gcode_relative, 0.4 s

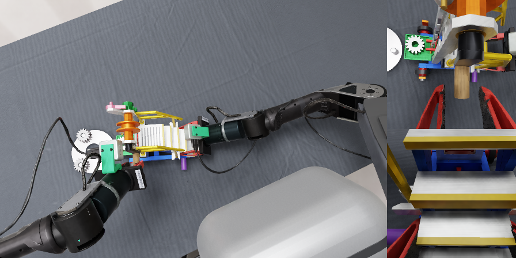R 385 19 50, 32 81 -50, 93 -37 0, 72. L 347 162 237, 38 -39 -84, -36 -90 25, 29. Camera 217 68 923, 21 -10 -97, -44 -90 0

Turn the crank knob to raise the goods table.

T1 G91 G1 X0.0 Y0.0 Z0.0 A0.0 B0.0 C0.0 S31.1
T2 G91 G1 X2.2 Y-2.6 Z-5.4 A0.0 B0.0 C0.0 S27.5
